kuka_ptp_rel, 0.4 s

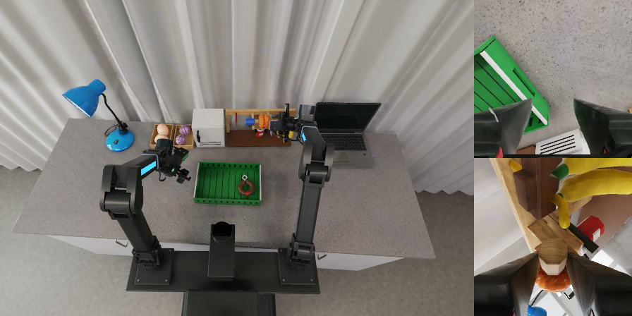R joints -8 138 103 -11 -43 -97, 599 -215 180, 59 60 -54, -67 -1 -74, 28. L joints -3 105 58 -29 6 27, 352 212 119, 22 -13 -97, 51 86 0, 49. Camera -133 -39 1094, 50 0 -86, 0 -100 0

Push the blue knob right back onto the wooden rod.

R: PTP_REL {A1 -0.06, A2 -0.19, A3 -1.06, A4 1.50, A5 -0.04, A6 0.29}
R: GRIP(45.6)
L: GRIP(50.0)
